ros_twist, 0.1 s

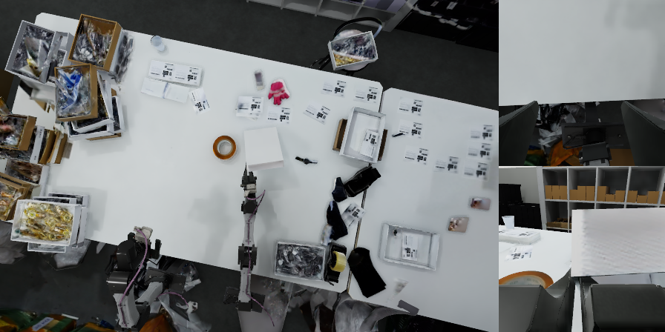R 732 -70 168, 85 31 42, 33 -94 2, 4. L 280 272 307, 48 -2 -88, -2 -100 1, 87. Camera 658 -103 1503, 5 2 -100, 23 -97 0

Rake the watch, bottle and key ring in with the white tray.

right_twist: {linear: {x: 0.000, y: 0.000, z: 0.000}, angular: {x: -0.01, y: -0.01, z: -0.06}}
right_gripper: {position: 0.000}
left_twist: {linear: {x: 0.000, y: 0.000, z: 0.000}, angular: {x: 0.00, y: 0.00, z: 0.00}}
left_gripper: {position: 0.087}
